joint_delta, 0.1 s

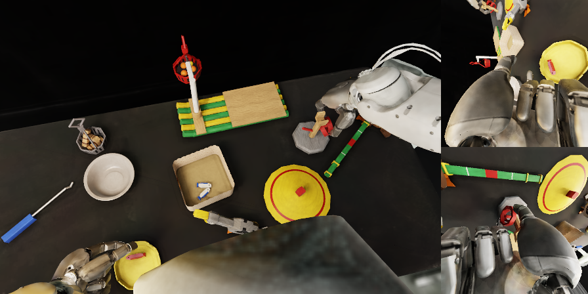R joints 103 -51 -33 74 -92 20 -1, 510 -332 68, -18 -13 -97, -98 6 18, 40, tips -57 -65 201, -55 -117 202, -28 -75 100, -8 -78 94, 10 -86 82. L joints 151 -66 -100 134 11 -34 0, 293 212 108, 23 -82 -52, 19 56 -80, 43, tips -50 70 197, -49 123 197, -26 77 97, -6 80 93, 13 86 84. Camera 180 34 788, 41 -8 -91, -20 -98 0

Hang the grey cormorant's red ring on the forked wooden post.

R500500500500500500500516t497506501i498496501r500500500 L500500500500500500500502t500500500i500500500
